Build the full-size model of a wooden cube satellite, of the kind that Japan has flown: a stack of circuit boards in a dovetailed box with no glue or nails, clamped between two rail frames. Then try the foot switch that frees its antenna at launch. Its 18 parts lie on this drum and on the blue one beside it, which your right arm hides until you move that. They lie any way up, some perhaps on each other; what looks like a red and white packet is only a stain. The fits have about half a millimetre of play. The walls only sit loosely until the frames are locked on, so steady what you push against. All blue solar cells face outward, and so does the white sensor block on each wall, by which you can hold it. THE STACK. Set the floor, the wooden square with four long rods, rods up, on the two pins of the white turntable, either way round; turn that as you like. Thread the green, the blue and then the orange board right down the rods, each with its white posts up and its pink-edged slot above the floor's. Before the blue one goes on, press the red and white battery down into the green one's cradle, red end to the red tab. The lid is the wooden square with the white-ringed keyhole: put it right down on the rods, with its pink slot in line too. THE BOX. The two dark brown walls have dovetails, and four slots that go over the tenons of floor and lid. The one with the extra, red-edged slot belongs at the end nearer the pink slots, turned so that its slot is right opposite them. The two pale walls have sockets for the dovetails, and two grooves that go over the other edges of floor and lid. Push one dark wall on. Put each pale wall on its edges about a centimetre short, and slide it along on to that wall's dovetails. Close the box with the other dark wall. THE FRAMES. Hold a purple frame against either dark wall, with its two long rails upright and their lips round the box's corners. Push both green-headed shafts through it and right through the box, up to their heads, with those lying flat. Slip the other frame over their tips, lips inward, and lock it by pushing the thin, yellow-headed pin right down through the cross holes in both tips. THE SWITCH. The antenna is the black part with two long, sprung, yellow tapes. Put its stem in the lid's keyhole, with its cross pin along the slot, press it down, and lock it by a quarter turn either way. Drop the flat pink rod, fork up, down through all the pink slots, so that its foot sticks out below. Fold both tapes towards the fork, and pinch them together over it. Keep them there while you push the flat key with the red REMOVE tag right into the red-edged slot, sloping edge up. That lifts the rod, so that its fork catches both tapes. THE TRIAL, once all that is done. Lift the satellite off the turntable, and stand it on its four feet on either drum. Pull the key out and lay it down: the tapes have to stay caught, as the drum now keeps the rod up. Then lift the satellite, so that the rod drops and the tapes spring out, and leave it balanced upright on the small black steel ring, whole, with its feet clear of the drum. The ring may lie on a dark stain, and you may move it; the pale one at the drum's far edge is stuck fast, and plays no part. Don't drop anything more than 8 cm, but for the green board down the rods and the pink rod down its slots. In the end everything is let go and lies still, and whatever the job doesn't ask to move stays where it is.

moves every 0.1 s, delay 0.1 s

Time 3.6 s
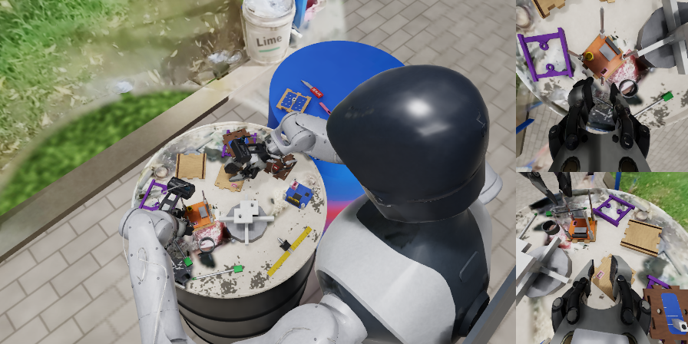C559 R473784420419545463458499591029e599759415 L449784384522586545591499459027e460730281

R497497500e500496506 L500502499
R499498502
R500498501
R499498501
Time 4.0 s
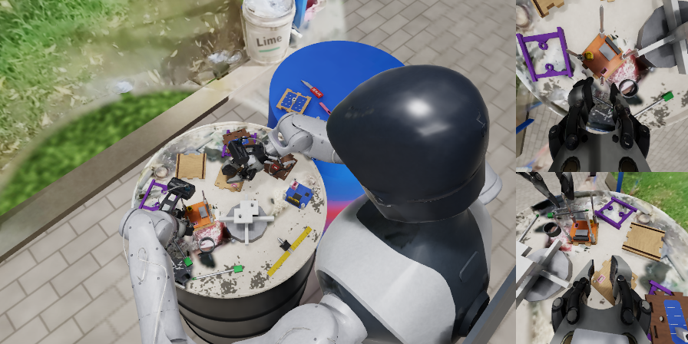C559 R473784420419544462458499591029e598758416 L449785384522586545591498459027e460731281

hold
hold
L501513503
L502527506501500501500
L505531506
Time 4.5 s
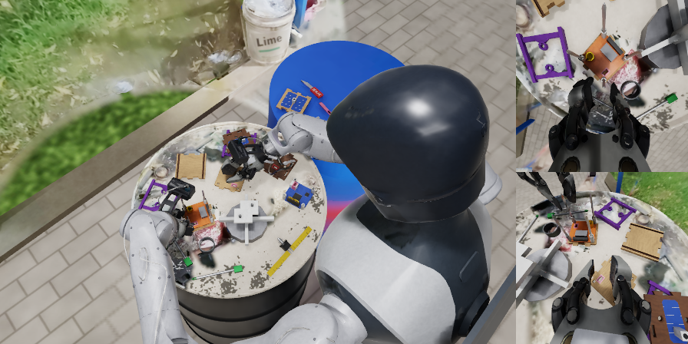C559 R472783420419544463458499591029e597758416 L449788385521586546591500459027e460732281

L505527505
L503514503499500499473
L502505500499500499473
L501500500500500500486
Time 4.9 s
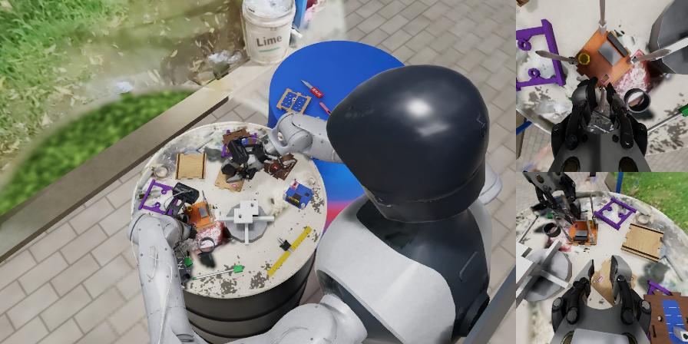C559 R472783420419544463458499591029e597758416 L450796387521586546591499459013e462735284

L500500500500500500490
L500500500500500500490
L500500500500500500490
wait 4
L500493500
L500487500
L499482501
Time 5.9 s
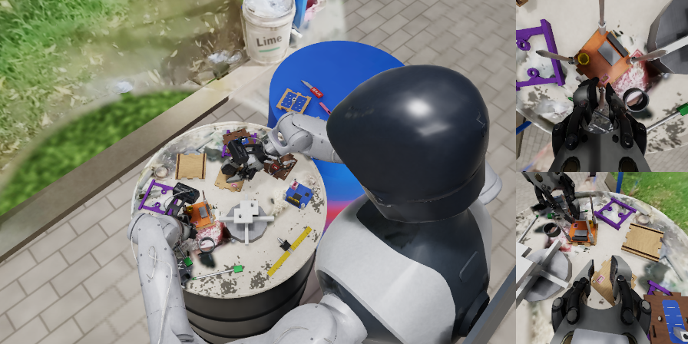C559 R472783420419544463458499591029e597758416 L450794387522586545591499459011e462734283

L499480502
L499480502
L499481502
L498488501
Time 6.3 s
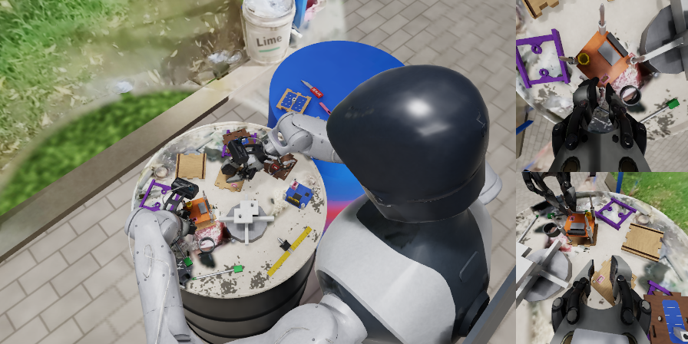C559 R472783420419544463458499591029e597758416 L450788387522586545591499459011e461732283

L498494501
L499497500
L499497500
L499498501
L500498501
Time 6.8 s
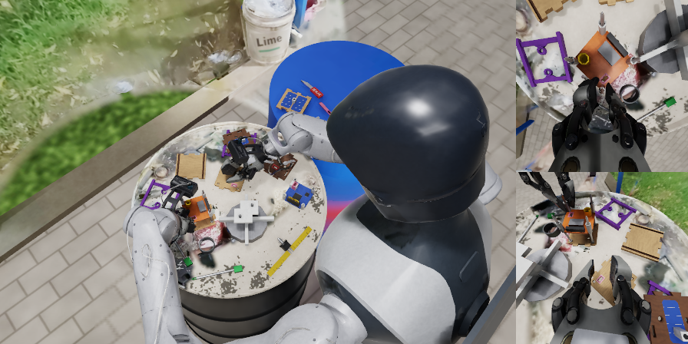C559 R472783420419544463458499591029e597758416 L450786387522586546591499459011e460732283

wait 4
L500490500
L500480500
L499475501
L499475500
